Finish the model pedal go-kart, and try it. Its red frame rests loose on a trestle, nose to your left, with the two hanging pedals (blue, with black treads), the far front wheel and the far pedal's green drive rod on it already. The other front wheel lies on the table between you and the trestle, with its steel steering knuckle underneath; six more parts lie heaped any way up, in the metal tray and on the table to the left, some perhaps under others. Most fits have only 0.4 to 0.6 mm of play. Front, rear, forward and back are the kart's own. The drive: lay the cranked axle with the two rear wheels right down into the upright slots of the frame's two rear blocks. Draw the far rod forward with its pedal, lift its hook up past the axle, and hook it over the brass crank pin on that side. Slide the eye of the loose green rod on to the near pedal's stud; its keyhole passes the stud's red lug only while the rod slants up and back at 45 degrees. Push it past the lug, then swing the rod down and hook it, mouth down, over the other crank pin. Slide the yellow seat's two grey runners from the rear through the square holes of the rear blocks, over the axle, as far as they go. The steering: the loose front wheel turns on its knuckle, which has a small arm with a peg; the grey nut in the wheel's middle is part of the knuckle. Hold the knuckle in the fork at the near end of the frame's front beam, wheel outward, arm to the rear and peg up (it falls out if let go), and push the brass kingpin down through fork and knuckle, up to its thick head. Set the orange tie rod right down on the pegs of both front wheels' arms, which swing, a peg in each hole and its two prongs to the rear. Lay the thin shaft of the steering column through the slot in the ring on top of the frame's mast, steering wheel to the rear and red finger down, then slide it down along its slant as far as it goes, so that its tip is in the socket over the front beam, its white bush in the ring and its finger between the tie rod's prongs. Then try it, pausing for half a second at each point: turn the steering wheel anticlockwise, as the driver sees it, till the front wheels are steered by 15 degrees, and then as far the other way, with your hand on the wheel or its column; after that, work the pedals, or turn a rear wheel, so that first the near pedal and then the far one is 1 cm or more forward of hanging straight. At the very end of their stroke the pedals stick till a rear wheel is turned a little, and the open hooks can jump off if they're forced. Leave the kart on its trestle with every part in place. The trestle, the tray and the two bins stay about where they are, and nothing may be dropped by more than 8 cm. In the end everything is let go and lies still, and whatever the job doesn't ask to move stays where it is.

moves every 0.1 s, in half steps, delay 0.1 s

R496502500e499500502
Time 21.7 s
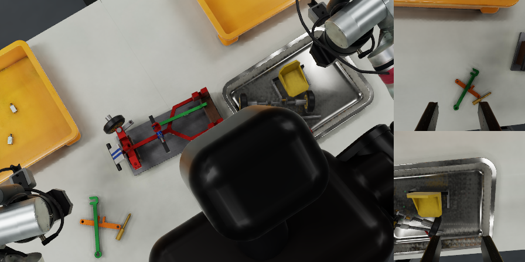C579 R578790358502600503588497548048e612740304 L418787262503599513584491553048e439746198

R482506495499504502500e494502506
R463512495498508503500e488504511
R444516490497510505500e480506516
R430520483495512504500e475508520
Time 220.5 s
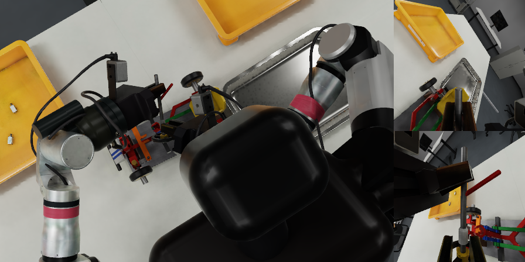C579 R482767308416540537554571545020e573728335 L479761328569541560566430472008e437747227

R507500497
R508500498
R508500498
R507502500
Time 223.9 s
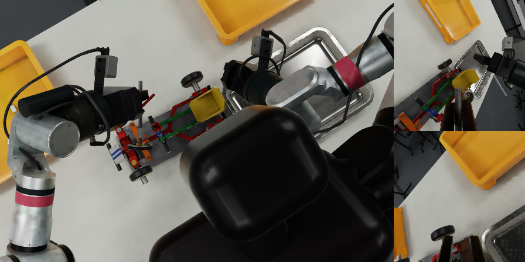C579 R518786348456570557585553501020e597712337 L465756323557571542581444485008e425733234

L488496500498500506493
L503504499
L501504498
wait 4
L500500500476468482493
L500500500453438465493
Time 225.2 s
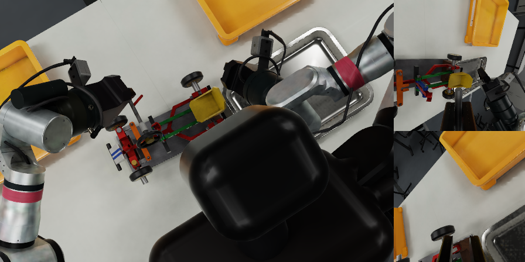C579 R518786348456570557585553501020e597712337 L463756322554573541544434561008e423729235

L500498500448428459493
L500498500448428459493
L500498500447430461493
L502498501445430460493
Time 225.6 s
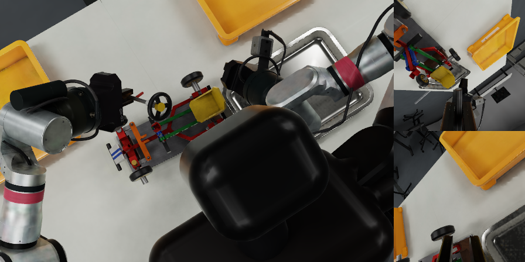C579 R518786348456570557585553501020e597712337 L463756322554573541484461591008e423730235

L499498502470460476493
L498496503494490494493
L499498502
hold
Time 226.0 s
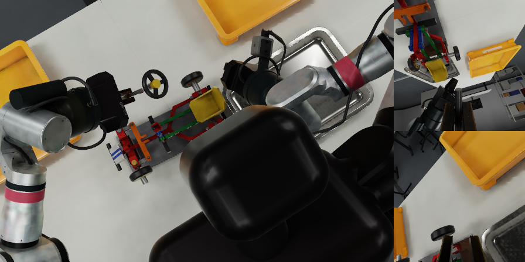C579 R518786348456570557585553501020e597712337 L463756322555573541464476590008e424731235

hold
L502520494493498503493e501502498
L506576473475490513493e503508495
L509636442458484525493e508514488
L508660417452482531493e508518484
L504640412458484528493e506516483
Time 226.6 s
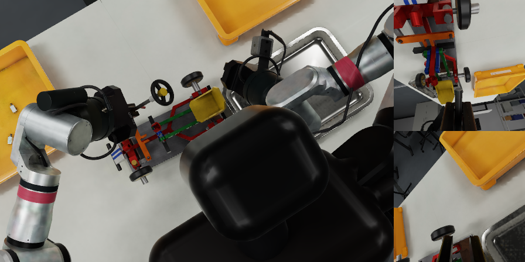C579 R518786348456570557585553501020e597712337 L464778313539588526456493590008e425733234

L501590436473490520493e503510488
L500538471489496510493e502502494
L499508494
hold
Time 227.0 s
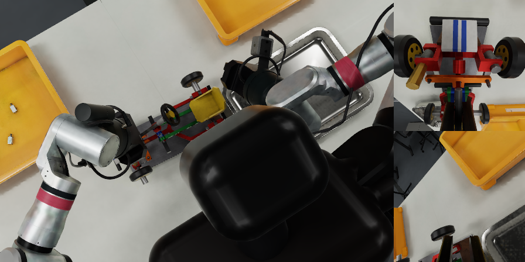C579 R518786348456570557585553501020e597712337 L464790305530594517452499588008e426734233

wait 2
L500504500
L504504500500502500493
L506504502
L507504504499502497493
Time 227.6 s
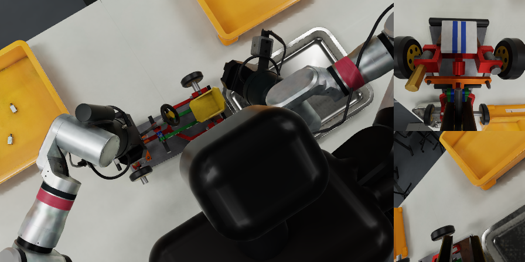C579 R518786348456570557585553501020e597712337 L464790305530594517453499588008e426734233

L507504504
L507502504
L505502503
L505502503
